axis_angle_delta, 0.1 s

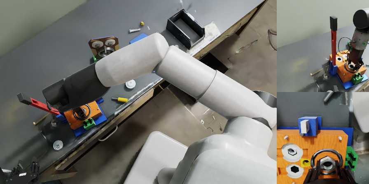R 506 -46 75, 0 0 -100, -87 50 0, 33. L 508 194 230, 56 -66 -50, -76 -65 0, 38. Camera 193 22 965, 16 -28 -95, -87 -49 0

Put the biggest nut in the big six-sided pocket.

right position: 0.1 0.0 0.0; rotation: -0.03 -0.15 -0.99 0.4; gripper: 4.5
left position: 0.0 0.0 0.0; gripper: 3.7
